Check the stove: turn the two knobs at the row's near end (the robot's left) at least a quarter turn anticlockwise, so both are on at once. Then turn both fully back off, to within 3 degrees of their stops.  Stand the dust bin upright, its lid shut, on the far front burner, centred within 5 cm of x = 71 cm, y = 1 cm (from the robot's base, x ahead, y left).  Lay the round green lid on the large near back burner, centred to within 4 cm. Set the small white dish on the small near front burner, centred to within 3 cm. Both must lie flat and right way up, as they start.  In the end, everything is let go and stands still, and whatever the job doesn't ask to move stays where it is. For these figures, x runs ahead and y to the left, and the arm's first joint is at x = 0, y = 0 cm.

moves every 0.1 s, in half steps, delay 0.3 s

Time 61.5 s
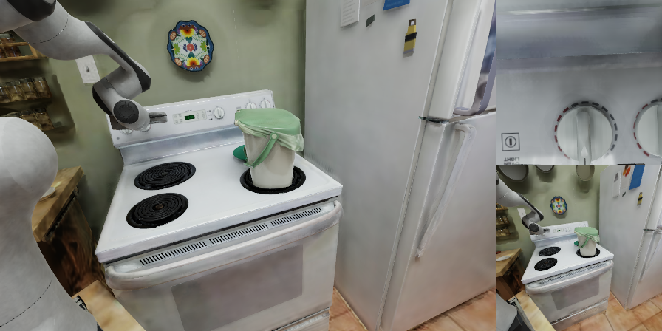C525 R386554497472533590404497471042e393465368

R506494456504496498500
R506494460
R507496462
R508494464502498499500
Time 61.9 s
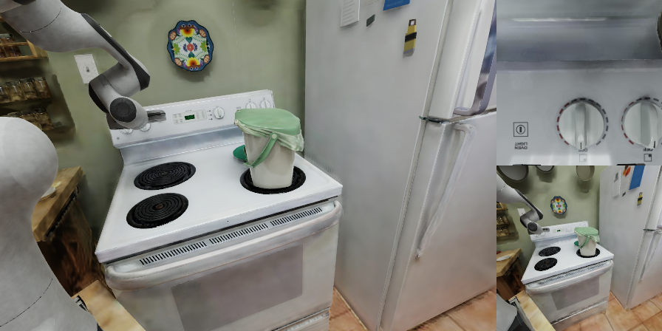C525 R388552491472534590405500470042e395460363

R506494465
R504496470
R503498476
R503500480
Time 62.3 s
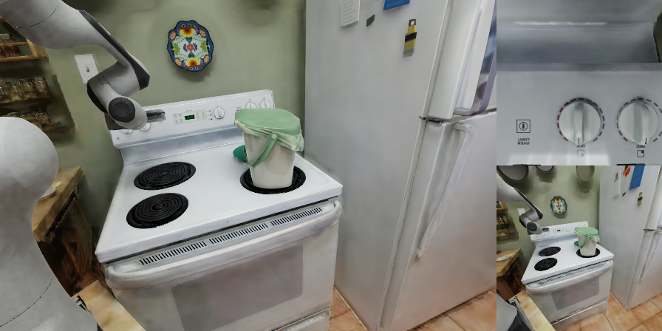C525 R388551488471534590405501469042e395458361

R502502483
R501502486
R501500490
R502500495
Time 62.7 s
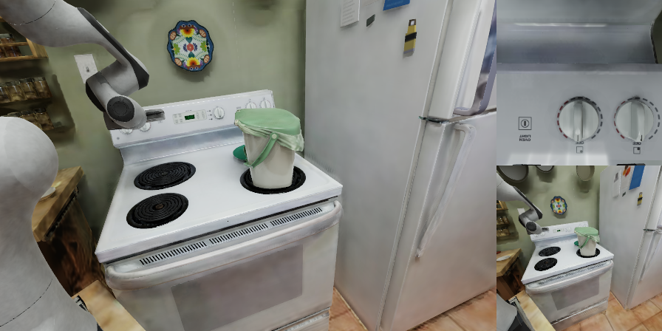C525 R389550486471534590405501469042e395457360

R501498497
hold
hold
R501500497e499498498
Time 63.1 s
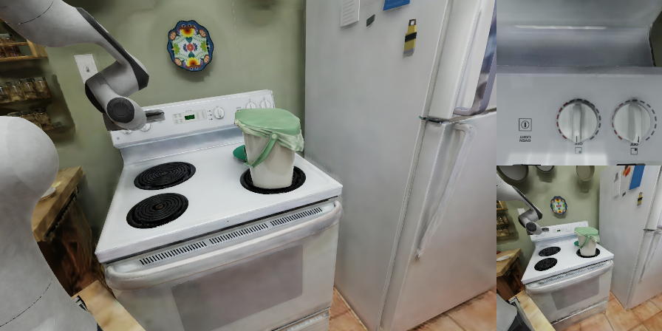C525 R389551485471534590405501469042e395456359

R504502498499498498500e498500501
R507508501500496496500e499502503
R513512502498492492500e499506507
R518520504495488487500e498510513
R524528507493484483500e498516517
R532536512490484482500e497522524
R536546517487484480500e494528531
R541554521485482476500e493534538
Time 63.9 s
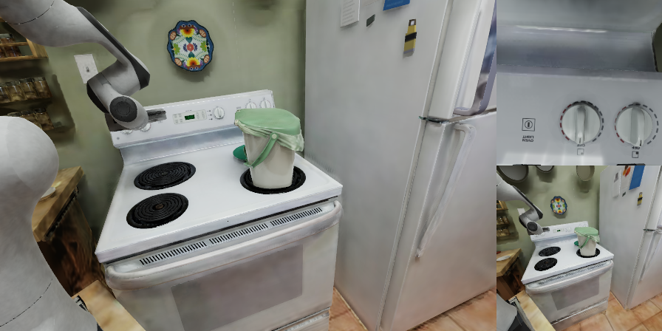C525 R391551485470535589406506466042e395456359

R548558526483482473500e494540542
R554560532482482471500e492546548
R561562537482482467500e494552551
R569564539480480463500e493556554
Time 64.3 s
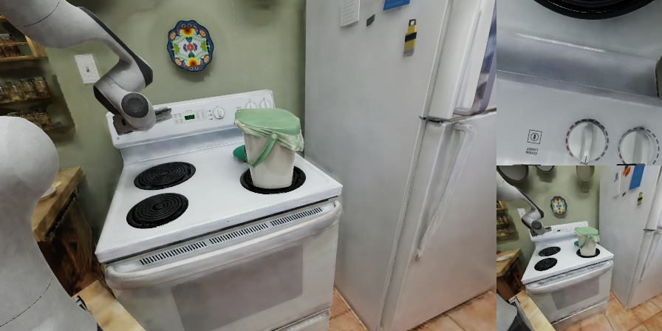C525 R396555484466542584411515456042e395458360

R575566541478480460500e496560555
R582566542476480456500e497562557
R587566542477482453500e497564557
R591564541478482451500e497568557
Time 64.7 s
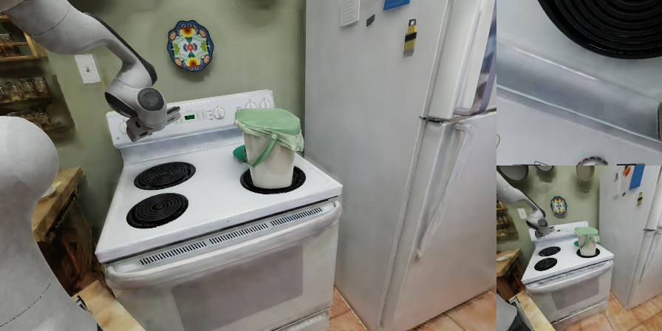C525 R404561485465554576421526444042e395461364

R593562540477482449500e498570554
R597560540477480446500e498572554
R598558542476480444500e499574553
R601554543477480442500e501576552
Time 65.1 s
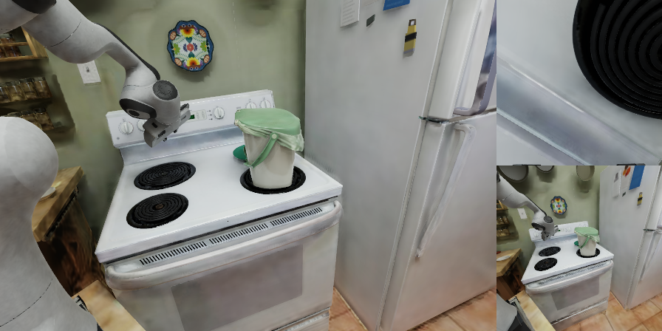C525 R416568486470570565437536432042e395467369

R599552544477482442500e503578551
R597548545479482441500e504580548
R596544546481480440500e505580547
R594542547483480439500e506582545
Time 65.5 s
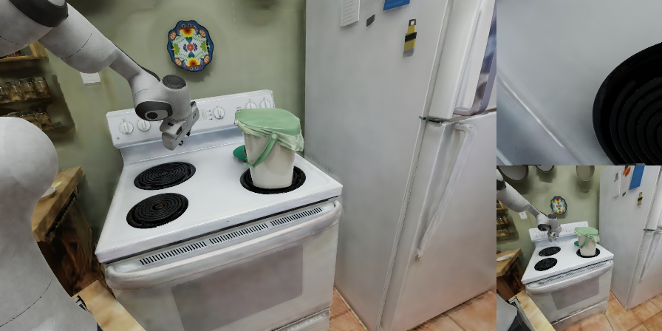C525 R430574488484584552458542420042e396473374

R589538547483480439500e508582544
R585536547483478439500e509582541
R579534548483478441500e509582538
R573534549486478441500e510582535
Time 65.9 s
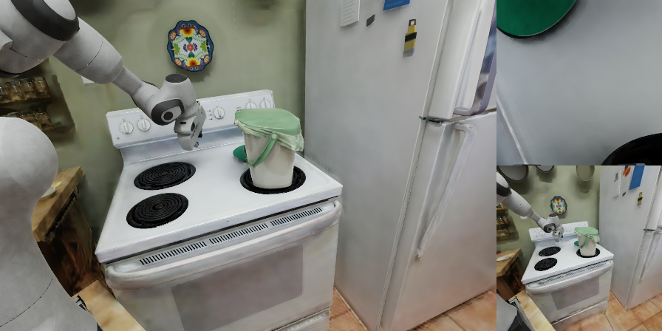C525 R444578491504591542482541411042e396480378

R567532548487478443500e512582534
R560534547488476445500e513580532
R554532545490476448500e514578529
R548532547491476450500e514576526
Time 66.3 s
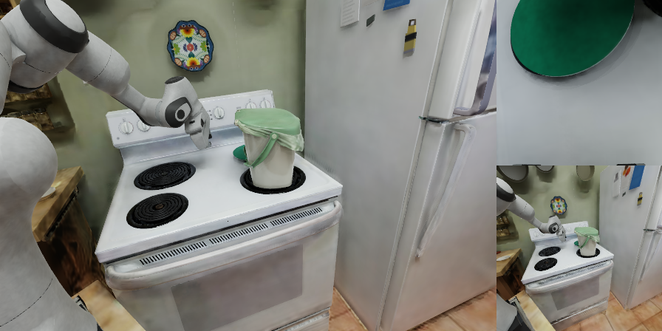C525 R455581493525591534505533406042e397486382

R543532545491476455500e513574525
R537532543492478456500e514572522
R532532542494478460500e515570519
R527532540495478462500e514566517
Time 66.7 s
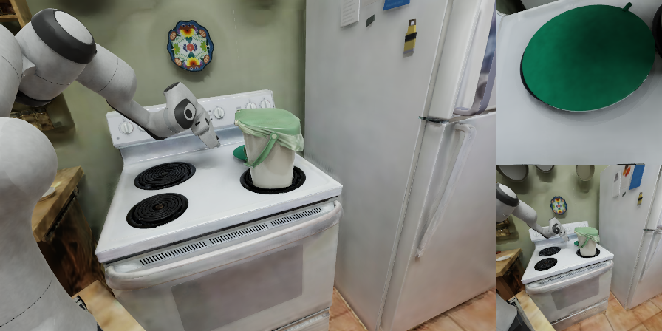C525 R462583496543585531525521406042e398493385

R523532538496480468500e516562516
R519530535498482471500e515558515
R516528533500484475500e514554513
R512526530500486479500e513548511
